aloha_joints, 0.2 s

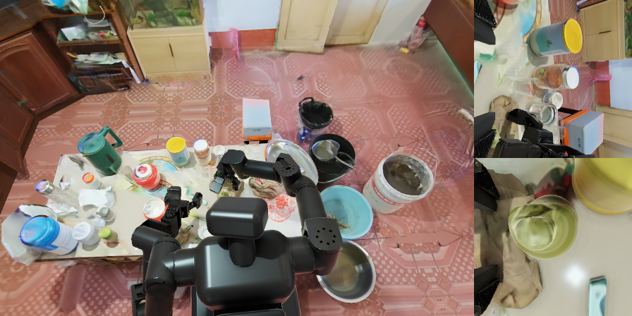R joints -74 -6 104 -61 10 2 65, 464 33 20, -1 1 -100, 52 86 0, 67. L joints 22 17 18 -162 47 79 17, 368 211 223, 80 -16 -58, -19 -98 1, 82. Camera -123 16 1335, 50 -3 -87, -10 -100 -2
[0.376, 0.293, 0.307, -2.824, 0.824, 1.378, 0.298, 1.00, -1.300, -0.103, 1.821, -1.072, 0.170, 0.027, 1.138, 0.81]

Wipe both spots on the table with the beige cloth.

[0.376, 0.293, 0.307, -2.824, 0.824, 1.378, 0.298, 1.00, -1.289, -0.073, 1.810, -0.983, 0.216, -0.105, 1.135, 0.77]
